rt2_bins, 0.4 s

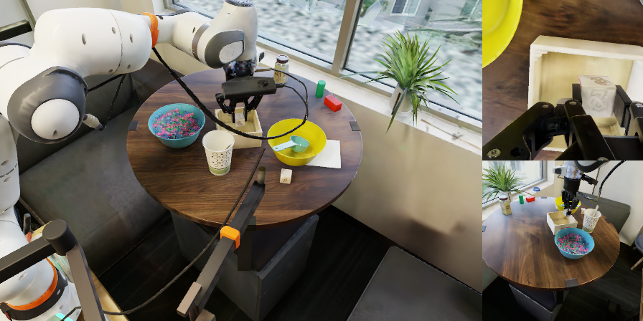R 666 -12 97, 1 0 -100, -84 53 0, 30. Camera 104 -579 755, 49 48 -73, 71 -70 1

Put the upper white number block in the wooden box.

0 128 128 95 128 128 128 255
